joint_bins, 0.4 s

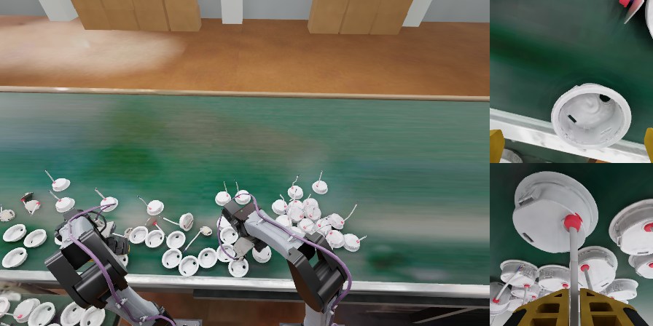R joints 41 105 77 -65 24 -87, 284 -71 101, 23 -35 -91, 78 63 -4, 3. L joints 49 105 72 -53 -1 34, 220 491 67, 3 6 -100, 27 -96 -5, 92. Camera -72 -12 902, 68 2 -74, 3 -100 1

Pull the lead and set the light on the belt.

128 130 127 129 128 128 0 127 129 129 129 127 128 255
